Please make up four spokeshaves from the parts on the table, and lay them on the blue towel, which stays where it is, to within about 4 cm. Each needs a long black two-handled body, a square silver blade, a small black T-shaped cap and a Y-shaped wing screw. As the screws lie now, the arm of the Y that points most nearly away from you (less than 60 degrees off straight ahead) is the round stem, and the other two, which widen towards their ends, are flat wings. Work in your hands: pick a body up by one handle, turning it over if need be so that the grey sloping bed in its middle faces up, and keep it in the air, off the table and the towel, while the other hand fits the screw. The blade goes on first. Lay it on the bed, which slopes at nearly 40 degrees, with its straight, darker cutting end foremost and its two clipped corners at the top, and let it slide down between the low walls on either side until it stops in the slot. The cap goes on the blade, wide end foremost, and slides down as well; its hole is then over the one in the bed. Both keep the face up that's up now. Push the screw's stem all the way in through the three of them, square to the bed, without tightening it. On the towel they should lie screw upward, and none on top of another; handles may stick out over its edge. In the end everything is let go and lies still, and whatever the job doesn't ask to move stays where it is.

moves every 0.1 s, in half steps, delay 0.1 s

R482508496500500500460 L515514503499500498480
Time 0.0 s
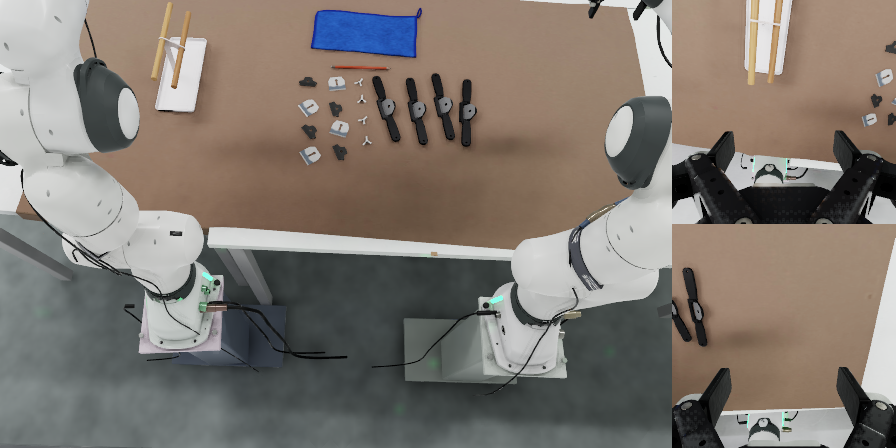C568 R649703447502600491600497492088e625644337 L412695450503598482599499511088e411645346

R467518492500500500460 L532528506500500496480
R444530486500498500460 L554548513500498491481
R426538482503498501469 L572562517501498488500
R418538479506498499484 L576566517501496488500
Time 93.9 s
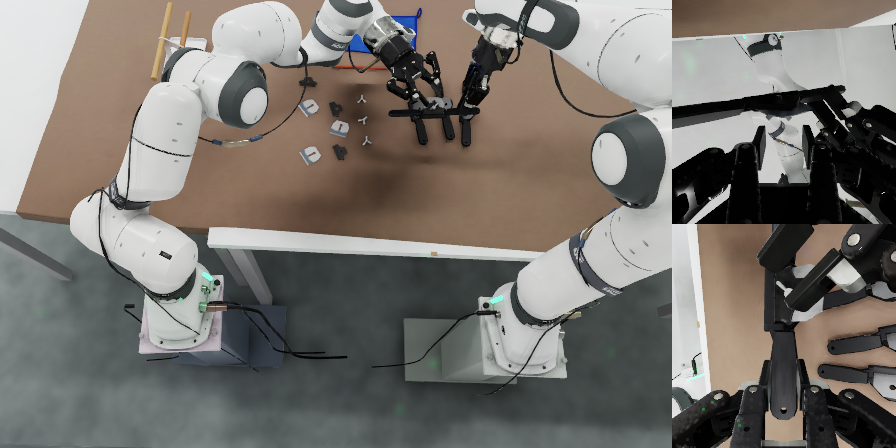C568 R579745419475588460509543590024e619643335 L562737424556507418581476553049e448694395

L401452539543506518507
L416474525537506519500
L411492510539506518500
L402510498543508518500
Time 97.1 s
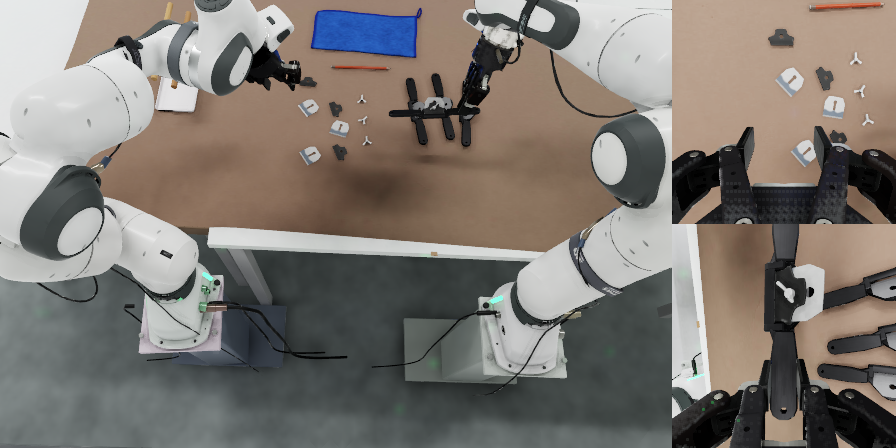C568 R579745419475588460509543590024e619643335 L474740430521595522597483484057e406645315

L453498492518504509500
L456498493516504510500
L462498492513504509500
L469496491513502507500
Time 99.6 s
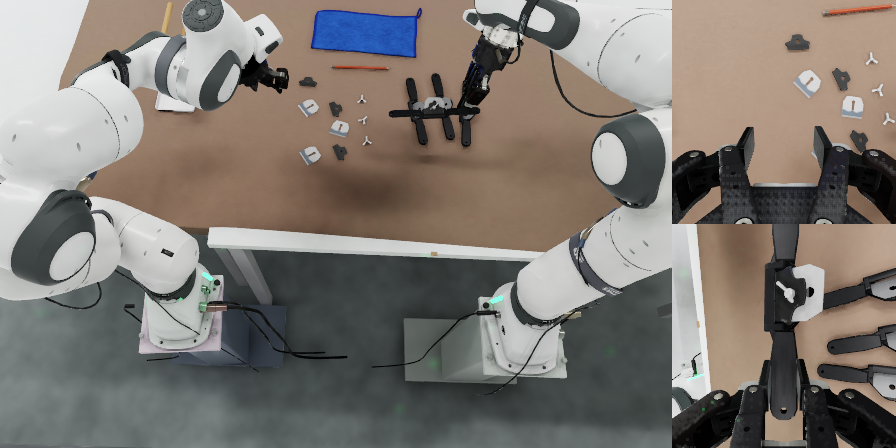C568 R579745419475588460509543590024e619643335 L467740429517594529597488481057e404646309

hold
hold
hold
hold
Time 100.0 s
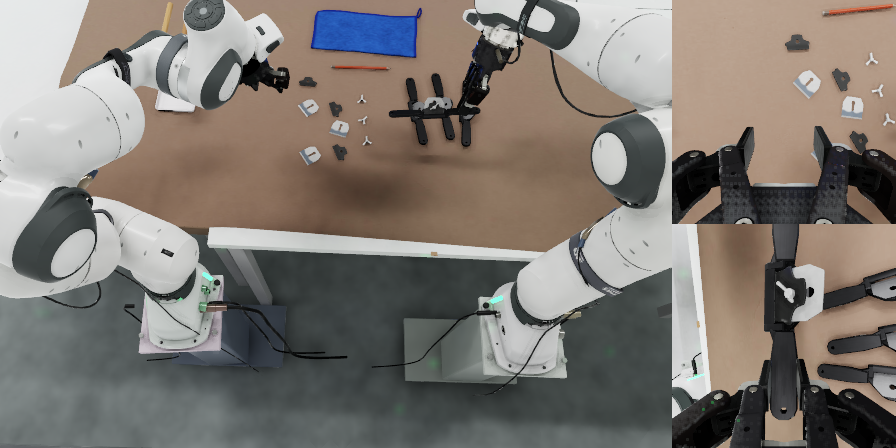C568 R579745419475588460509543590024e618643336 L468740430517594529598488481057e405646309

R494502510502504499490e498500501
R473510536510512497490e491502509
R442520572519526497490e481506521
R408530610526542498490e473510534
R380534635529556503490e468514548
R368530646528564510490e471518557
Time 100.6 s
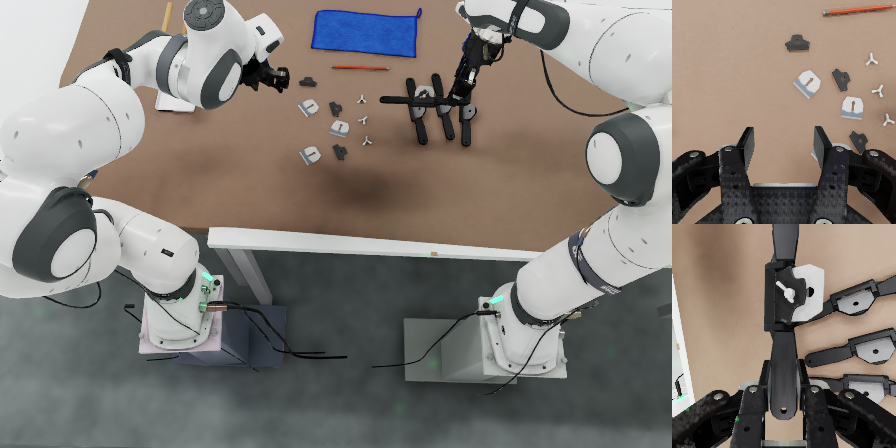C568 R571747429472592472521534592024e617644338 L468740430517594529598488481057e405646309

R370520645526566516490e479520560
R384506633523564522490e489520557
R407494613516558523490e500518549
R437488584511544521490e504512534
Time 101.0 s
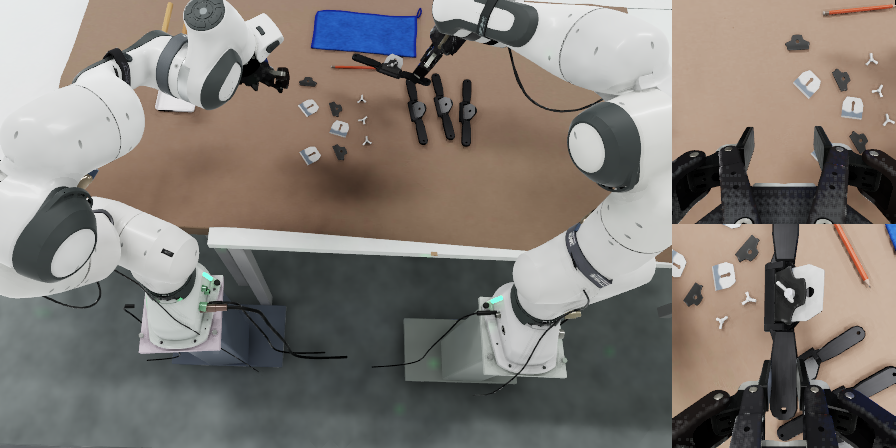C568 R552750449461592495546524585024e613647345 L468740430517594529598488481057e405646309

R466488551507528514490e503508519
R481492530505516509490
R489494517503510505490
R490494512502508504490
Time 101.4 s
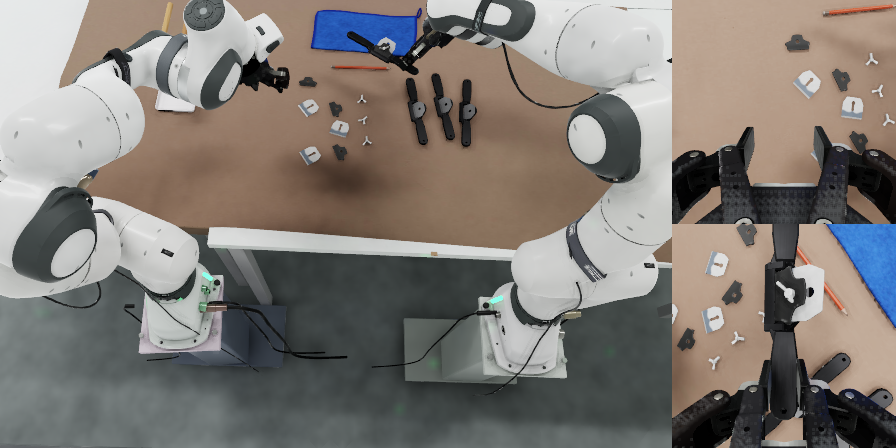C568 R547749456456590502555525580024e614648349 L468740430517594529598488481057e405646309

R489496510502508504490
R489498510502508504490
R491498509504506503490
R494500505
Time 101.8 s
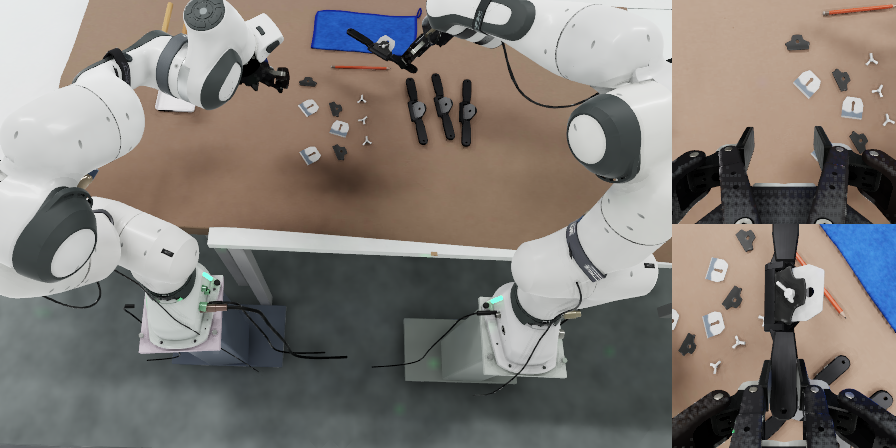C568 R546748457455589504556525579024e613648349 L468740430517594529598488481057e405646309

hold
hold
R501502497
R503502496
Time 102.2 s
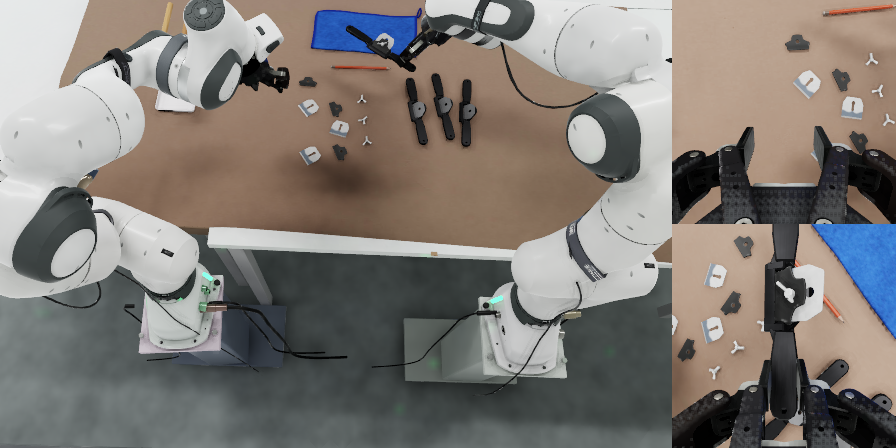C568 R545748457454589505557525578024e613648349 L468740429517594529598488481057e405646309

R503502496
R503502496
R503502496
R503502496
R501502497
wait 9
R488500513501506497490
R473502527501514497490
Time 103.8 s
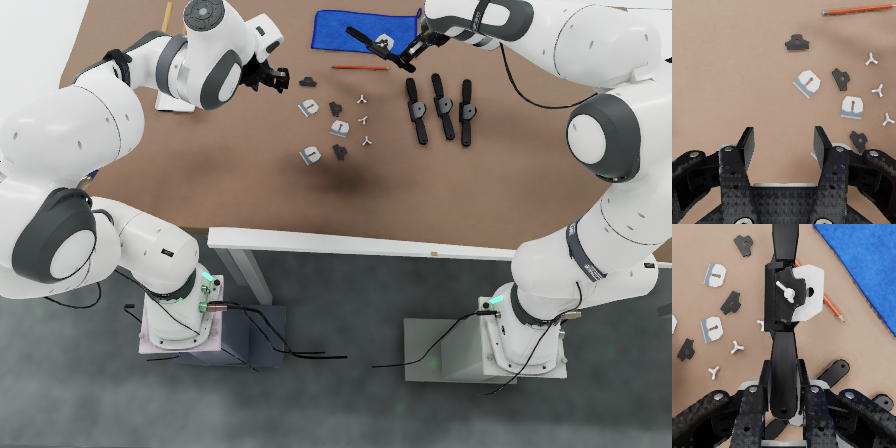C568 R545749457454589506558525578024e613648349 L468740429517594529598488481057e404646309

R451506545502524495490
R437512561502530490490
R439516565502528490490
R434518577502530490490
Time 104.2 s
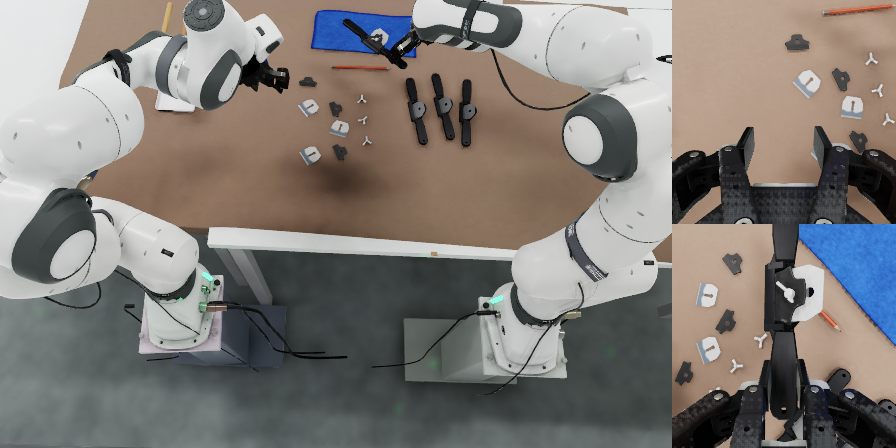C568 R539748461458590512567522571024e611649351 L468740429517594529598488481057e404646309

R434518586503534489490
R445516577504530491490
R440516580504534491490
R437516584504538491490
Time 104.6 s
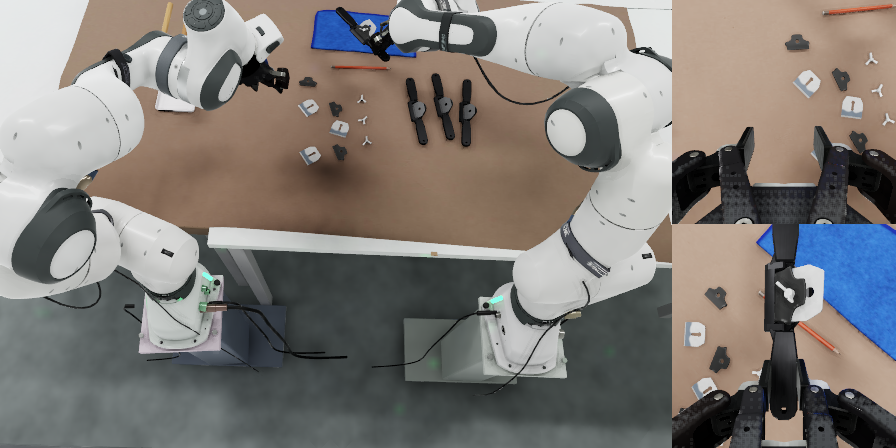C568 R530750468465591520579517559024e607653357 L468740429517594529598488481057e404646309

R451514575504532491490
R443514578506532490490
R442516584505536488490
R453514576505532488490
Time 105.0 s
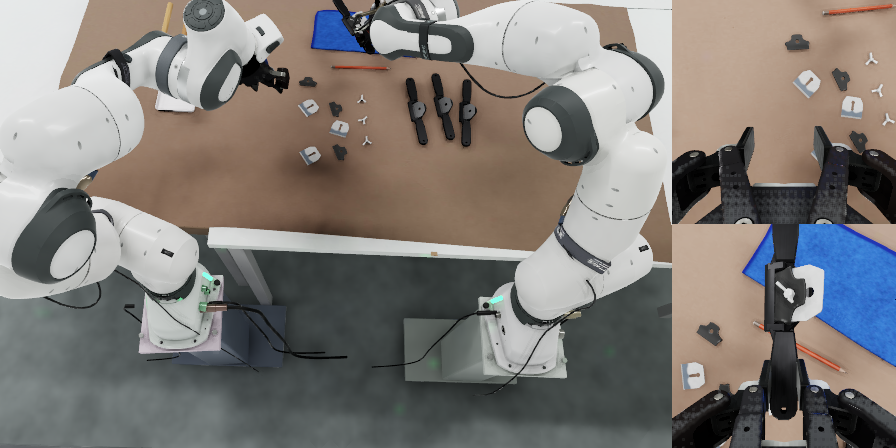C568 R521751477473592529590513542024e599659363 L468740429517594529598488481057e404646309

R448518578505532488490
R445520582504536487490
R456516576504532487490
R451526581504534487490
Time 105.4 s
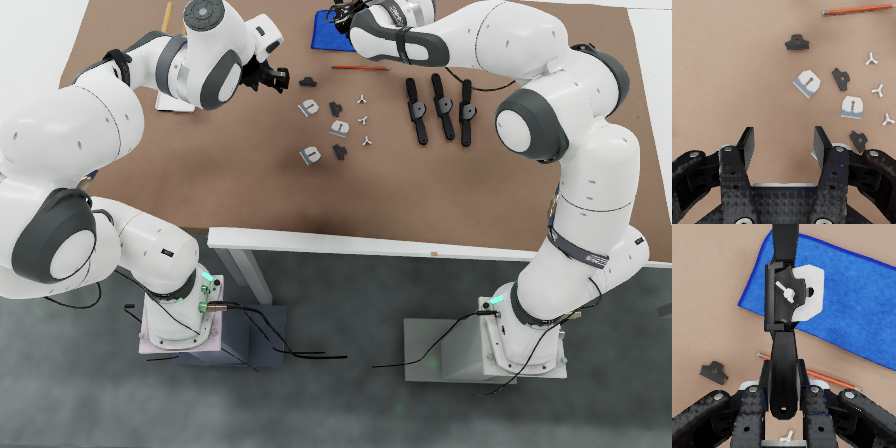C568 R512752484481592534596510526024e591666367 L468740429517594529598488481057e404646309

R449536585505536484490
R458536580505532484490
R464556575506528486490
R472574568507524487490
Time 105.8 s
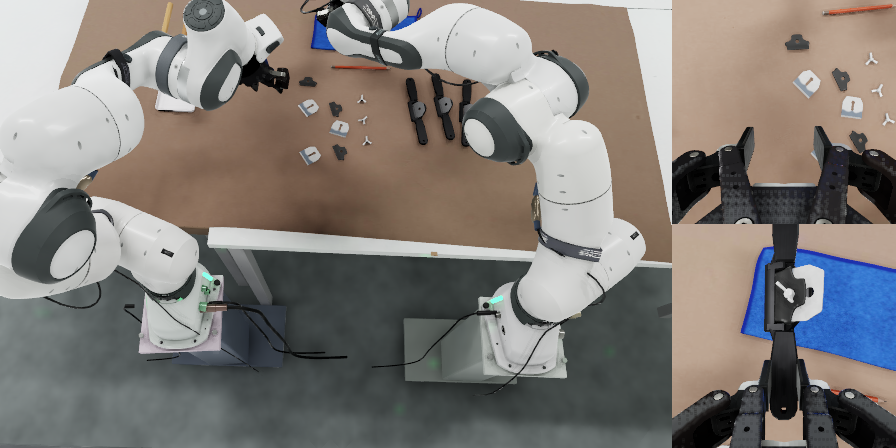C568 R504756490490593536599506512024e582677372 L468740429517594529598488481057e404646309

R485572559507520487490
R498574548507514487490
R504566538506510490490
R511556530506508490490
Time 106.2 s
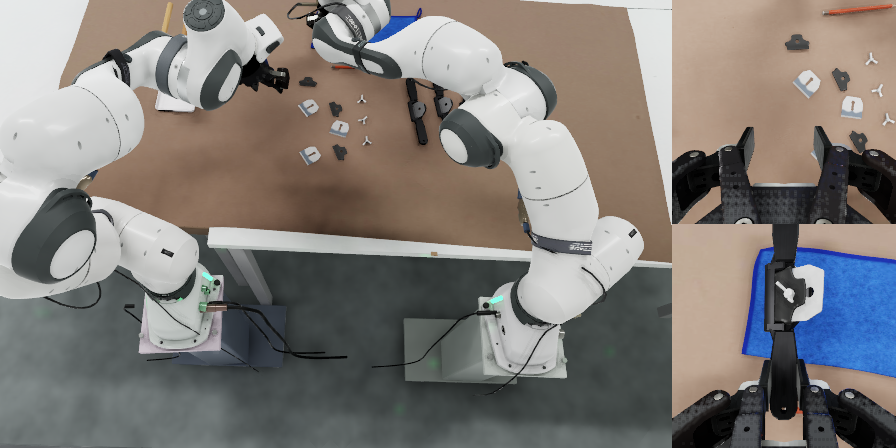C568 R501768495495593537600504505024e576688376 L468740429517594529598488481057e404646309

R514546527507506492490
R511530526507504492490
R511526526508502494490
R510526524508502494490
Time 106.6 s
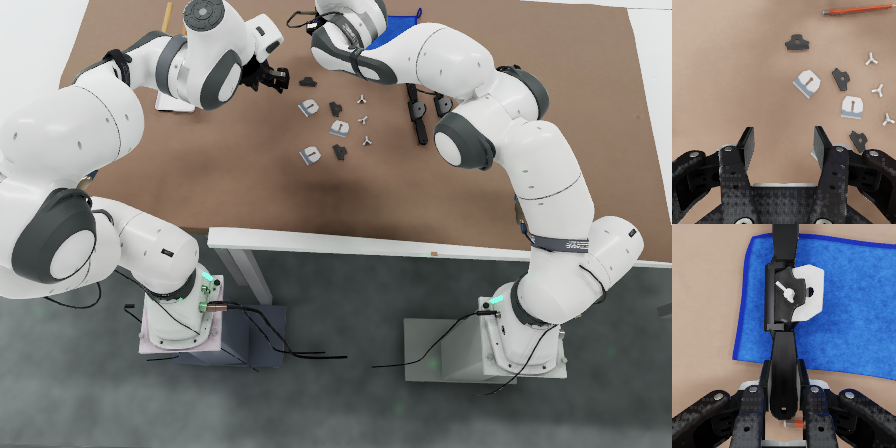C568 R501773495496593536600503504024e575692377 L468740429517594529598488481057e404646309

R510526524508502494490
R512528523506504495490
R514528522505504493490
R514528522505504493490
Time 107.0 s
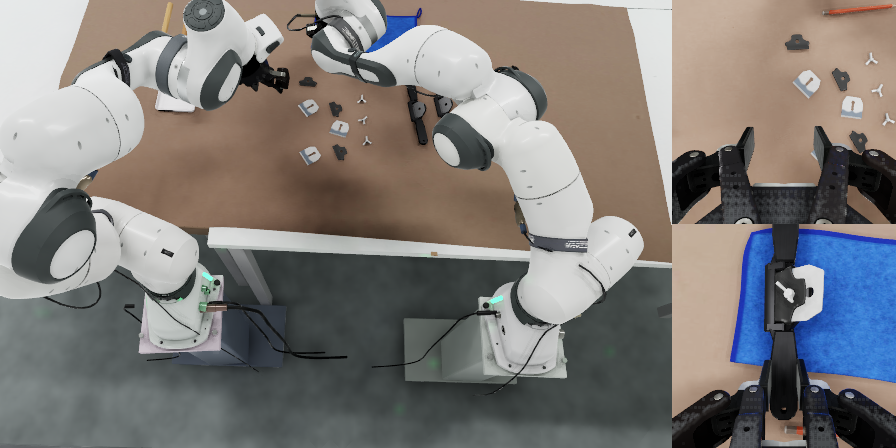C568 R501775495496593536600503504024e575693378 L468740429517594529598488481057e404646309

R512528523506502495490
R510522524508502494490
R510516524508502494490
R512512523508502494490
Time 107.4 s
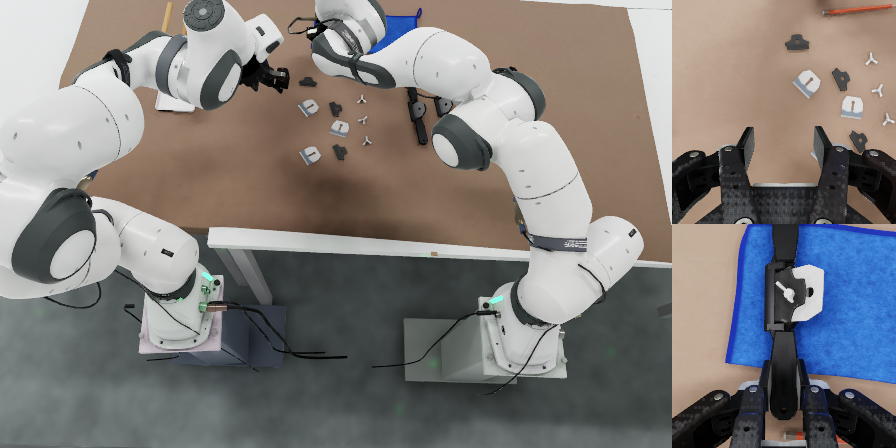C568 R501778495496593537600503504024e575694378 L468740429517594529598488481057e404646309

R511510521506502495490
R511508521506504495490
R513510520505504493490
R510508520506502495490
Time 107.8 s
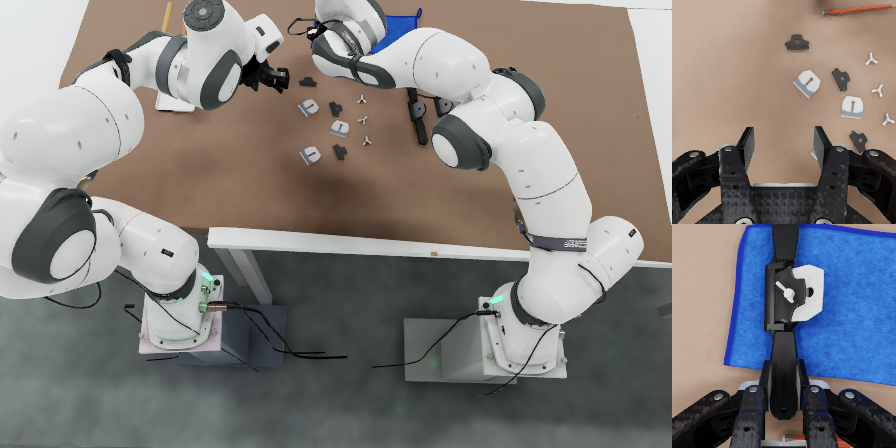C568 R502778496497593538600502504024e575694378 L468740429517594529598488481057e404646309

R505508515
R503504510
R502502504
hold
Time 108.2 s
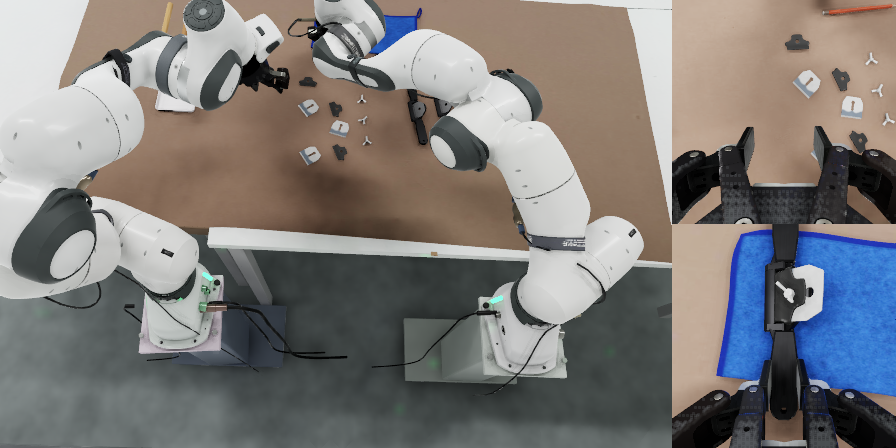C568 R502779498498592540600500503024e574696379 L468740429517594529598488481057e404646309

hold
hold
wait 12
R503500496497500499514
R501500497497500499514
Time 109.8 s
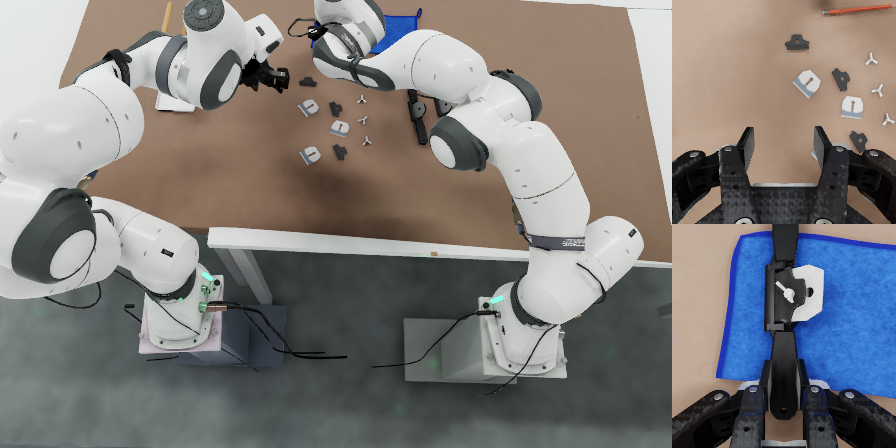C568 R502779498498592540600500503024e574696379 L468740429517594529598488481057e404646309

R501500497497500499514
R501500497498500501508
R496498497
R496498497
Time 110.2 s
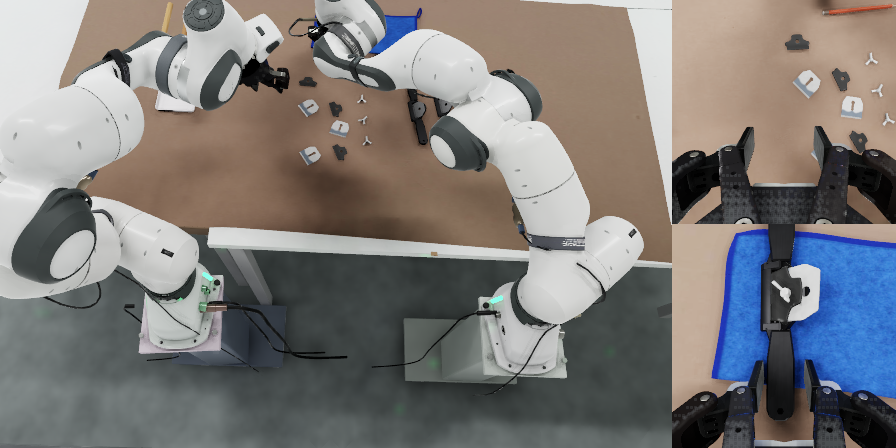C568 R503779498499592540600500502038e574696379 L468740429517594529598488481057e404646309

R495498498
R496498497
R496498497
hold
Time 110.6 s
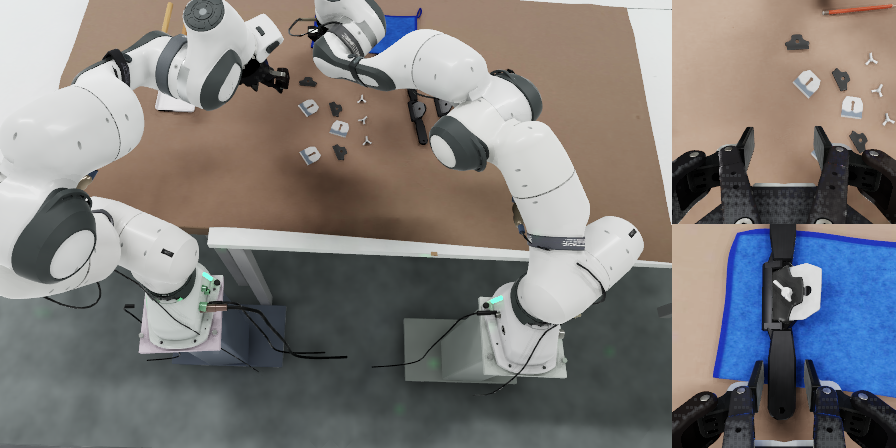C568 R503779498499592539600500503038e574696379 L468740429517594529598488481057e404646309

hold
R500482491
R501466484
R506442468
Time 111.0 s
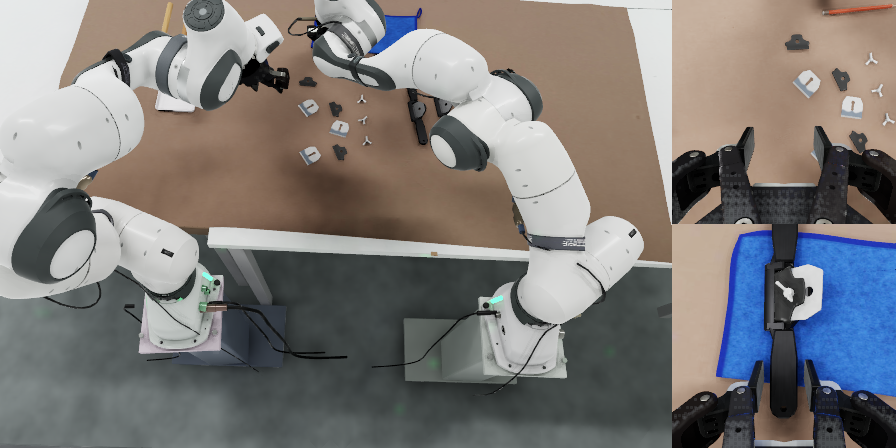C568 R502778498498592540600501503038e575695379 L468740429517594529598488481057e404646309

R514428452496498497500
R519434445
R534444431494498496500
R547456420494496496500
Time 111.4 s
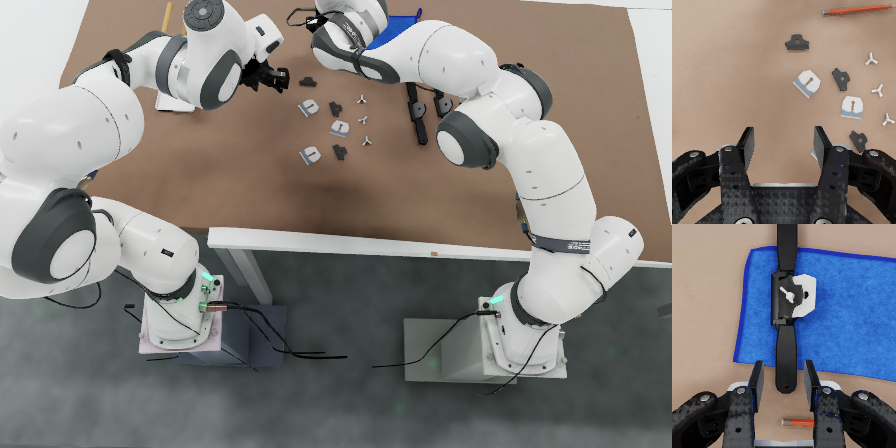C568 R502766494497592539600502503038e577686375 L468740429517594529598488481057e404646309

R557468415493496495500
R566478410494496496500
R570484408495494498500
R574492408496494497500
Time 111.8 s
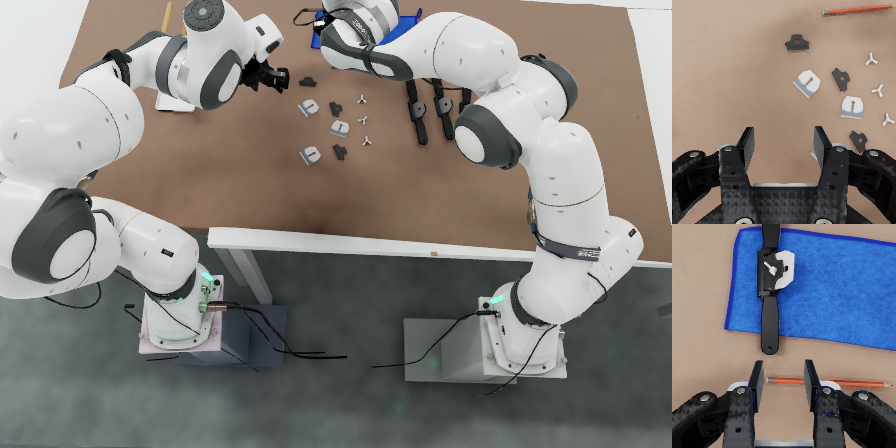C568 R508761485499593536600500503038e581675370 L468740429517594529598488481057e404646309

R579496408495492498500
R582498409496492500500
R581498412496492500500
R582498415496494500500
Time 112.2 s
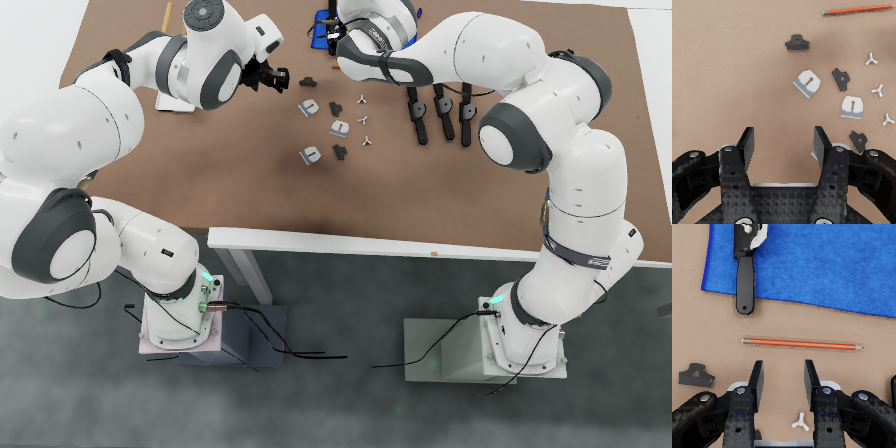C568 R518760471499595532600499505038e588663361 L468740429517594529598488481057e404646309

R582498415496494500500
R582498418496494502500
R582498418496494502500 L513500504498502496500
R582496418495494503500 L526500507495504494500
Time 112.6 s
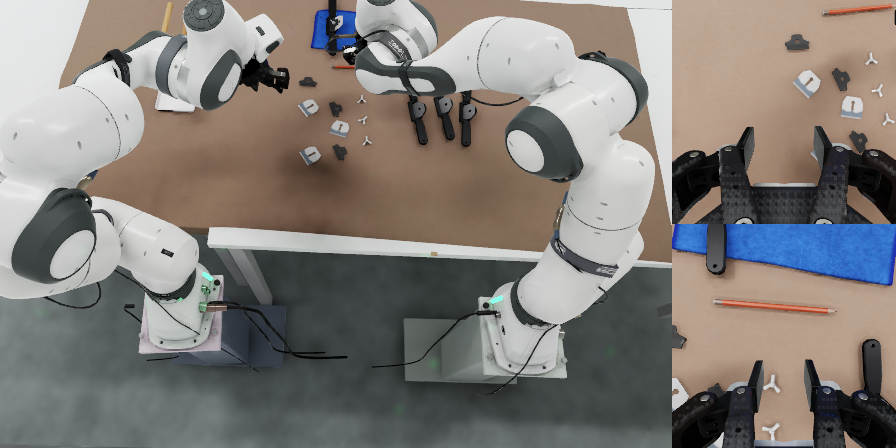C568 R527760461500596529600498507038e594655354 L468740429517594529597488481057e404646309

R580496419495494503500 L538500512491506491500
R577494418496494505500 L548508518485508488500
R575496419496494505500 L555518524481512485500
R574496417495496507500 L557528527479514486500
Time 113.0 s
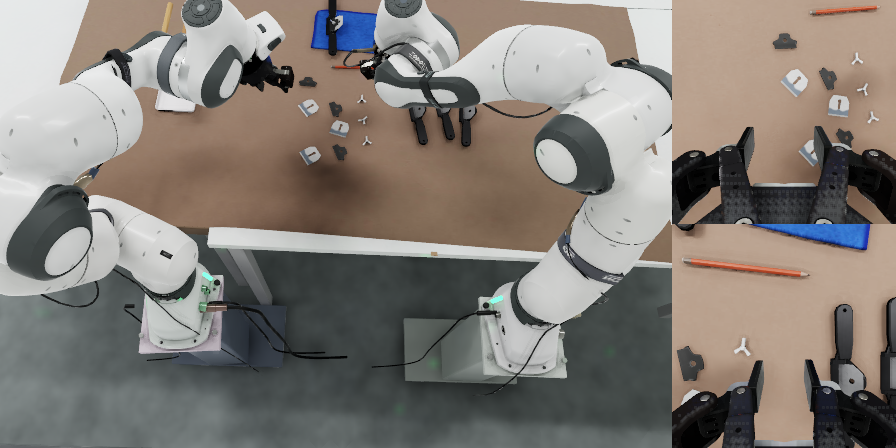C568 R539759449501597526599496510038e603649345 L473739429525594525596480480057e404645312

R574496417495496507500 L558542531477514485500
R573494418495496507500 L558550531474516484500
R571494419495496507500 L557556532473516482500
R571500419495496507500 L554562531472518481500
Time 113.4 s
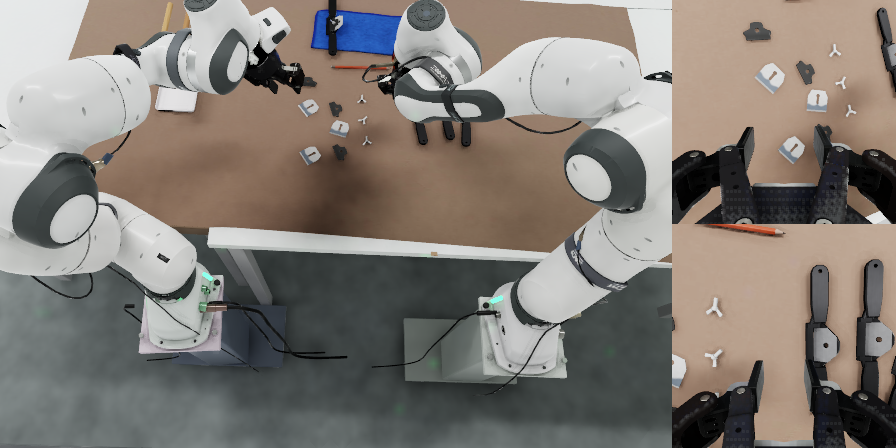C568 R549759438501597522599496512038e610644336 L480744430535593512592468477057e406644323

R572506421496498509500 L552568532471518479500
R565508429496498509500 L545564531475516481500
R551518447497498508500 L541566531477516482500
R536522466500500509500 L538562530480514483500
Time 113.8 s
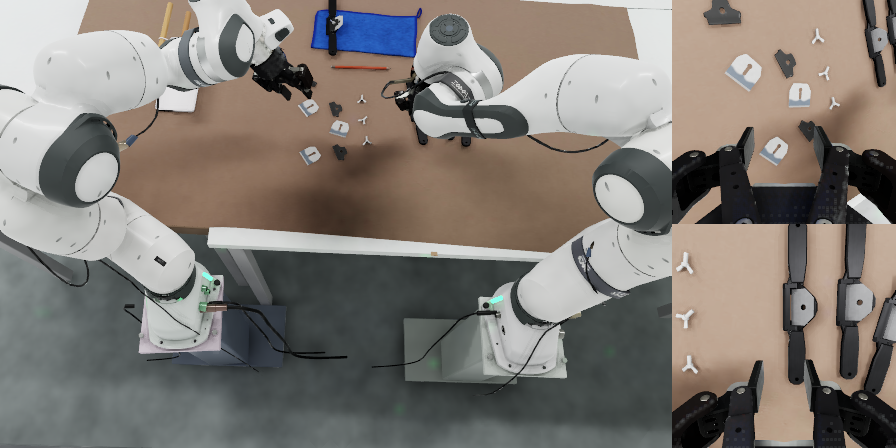C568 R557760428501598520599496514038e615642329 L486751431545589498586456475057e410643334

R525526478500500509500 L532558528482512487500
R519526488500500509500 L528552528486510489500
R514520493499500507500 L524544526488508490500
R511518499499500507500 L521538523492508493500
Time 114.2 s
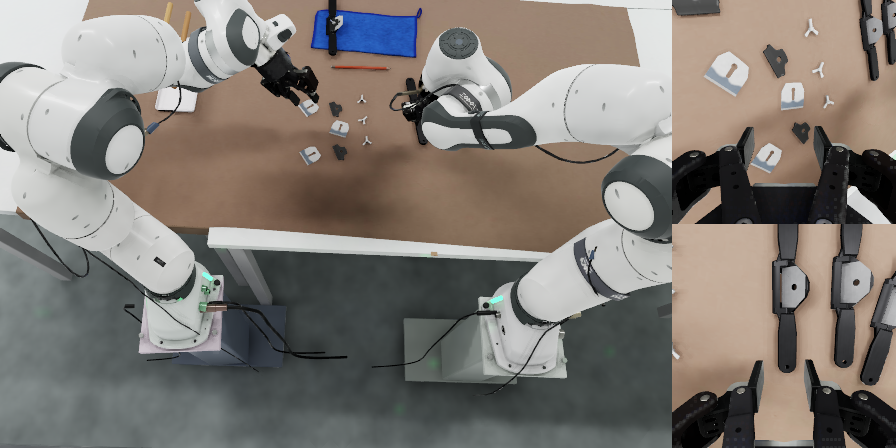C568 R561764424501598519599497515038e617642326 L490758432551585488581447475057e416644343

R506516504499500507500 L515534521493506495500
R504518507500502509500 L515532521493506495500
R503522510502502508500 L513532520493504495500
R504524512502502508500 L513532520495504494500
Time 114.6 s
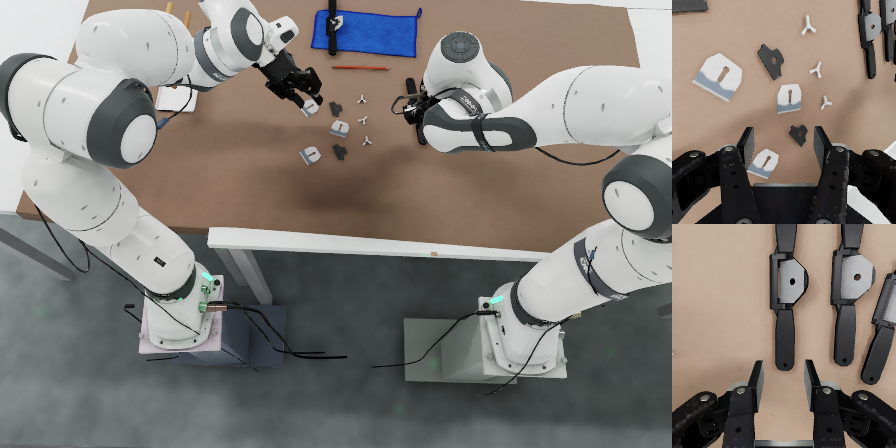C568 R561765423500598519599497515038e617642326 L492761432554582483579443476057e419646348

R502526513499502507500 L511532521495504496500
R502522513499502507500 L506528520496504497500
R500518513501502506500 L504524521
R500514513501502506500 L503520519
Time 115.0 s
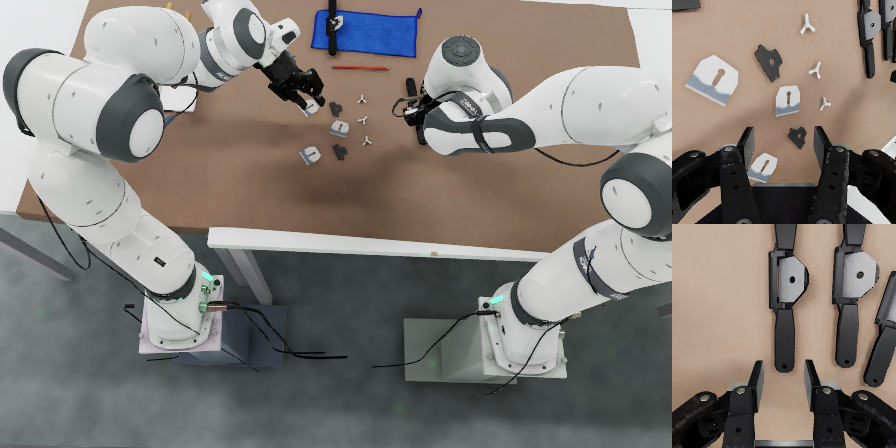C568 R562767423500598519599497515038e617642327 L493762433555581481578442476057e420646350

R502512513501502506500 L502518517
R502510513501502506500 L500518518
R502510513501502506500 L500518518
R503510510 L499516516
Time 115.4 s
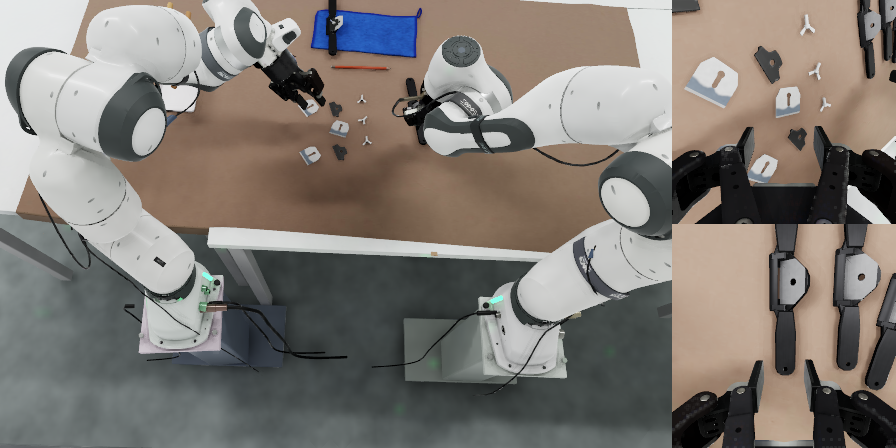C568 R561767424499598520599498515038e617642327 L494763433555581481577442476057e421647351

R501508506 L499512512
R499504503 L499506507
hold
hold
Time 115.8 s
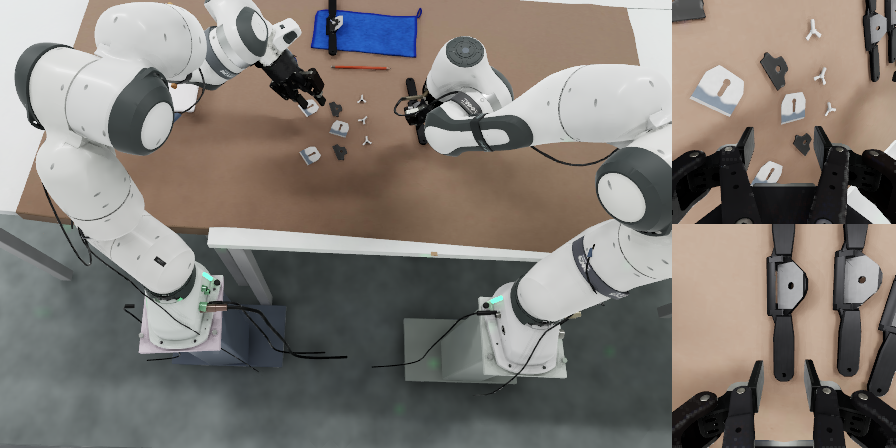C568 R562769425497598519599500514038e616642329 L494765436555581480577442475057e423648354

L500494496
L500496496
L500496496
L500496496
L500496496
L500496496
L498496496
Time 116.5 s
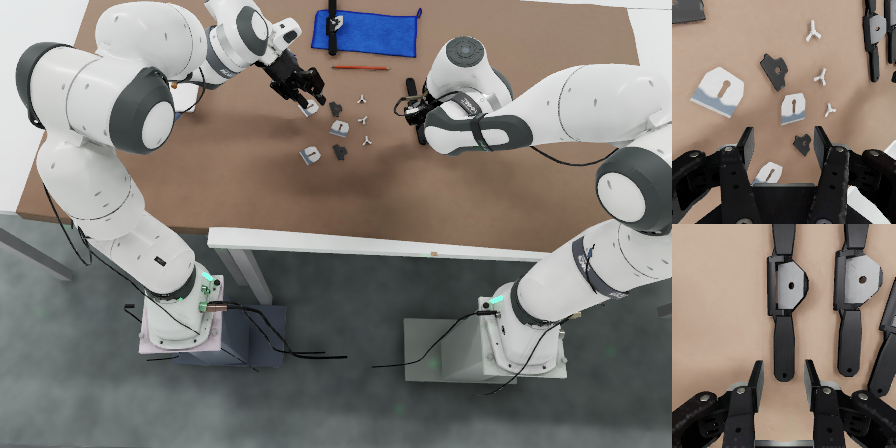C568 R562769425497598519599500514038e616642329 L494765436555581480577441475057e423648354

L498496496
L498496496
L498496496
L498496496
L498498496
L497500495
L498502496
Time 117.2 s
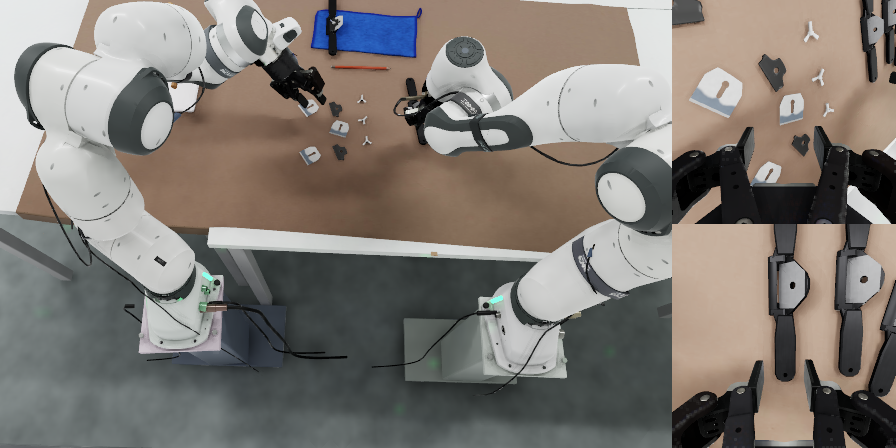C568 R562769425497598519599500514038e616642329 L494764435555581480577441475057e422648354

L498502496
hold
hold
hold
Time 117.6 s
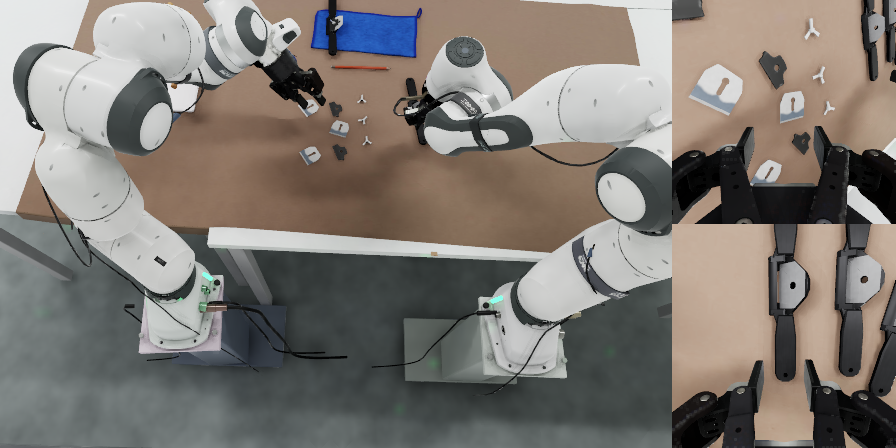C568 R562769425497598520599500514038e616642329 L494765435555581480577441475057e422647353

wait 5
R502518504
R501534506
R501536506
R500546509
R501552511
R502552513
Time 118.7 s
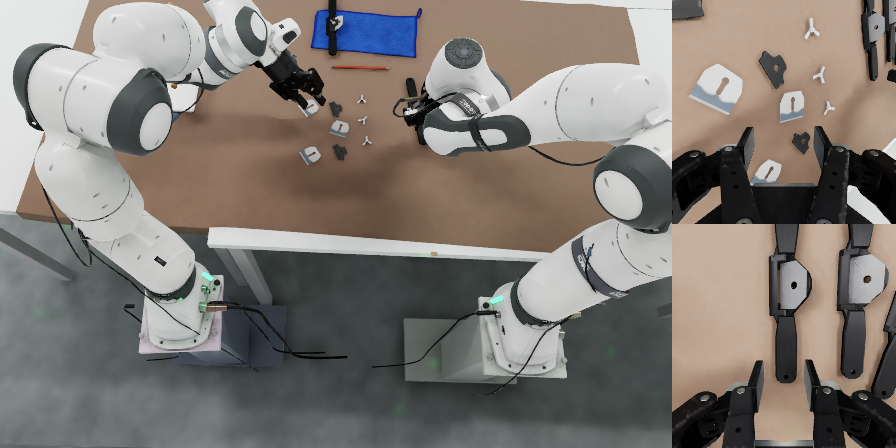C568 R561771425497598519599500514038e615643330 L494765435555581480577441475057e422647353

R502548513
R504544512
R504540512
R504534512
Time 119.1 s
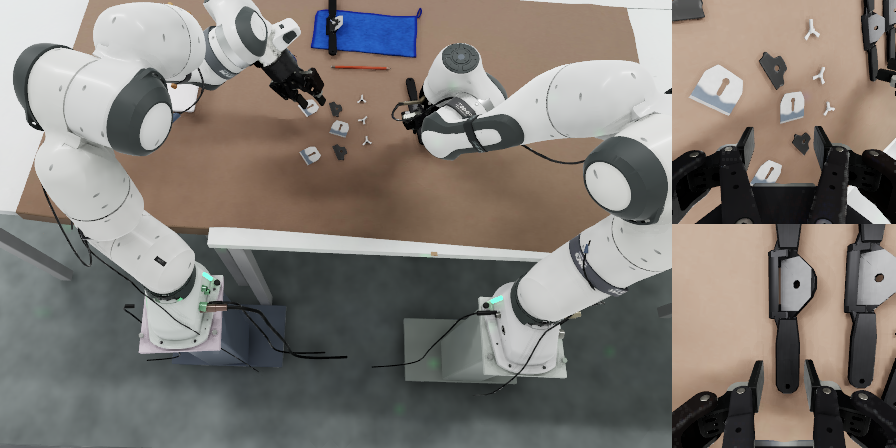C568 R561775426497598519599500514038e613643333 L494765435555581480577441475057e422647353

R504534512
R504534512
R504532512
R505528511
